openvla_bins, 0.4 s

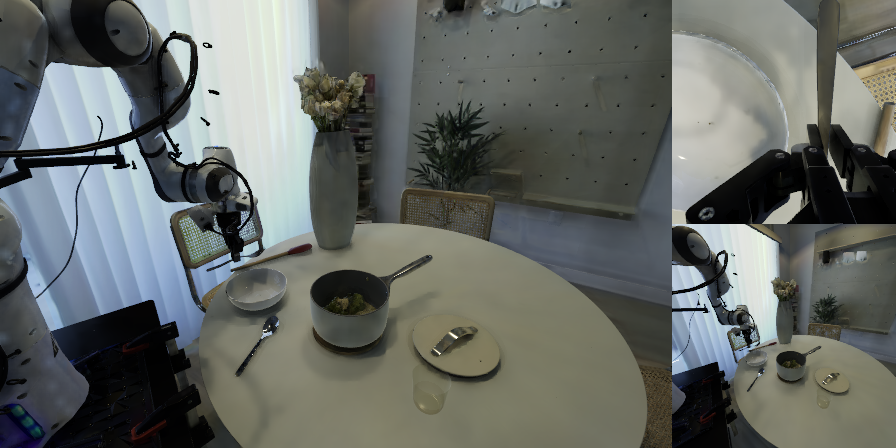R -316 104 1019, 1 91 42, -59 -33 74, 9. Camera 603, -1 -92 -40

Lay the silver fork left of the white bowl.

124 149 152 128 128 128 0
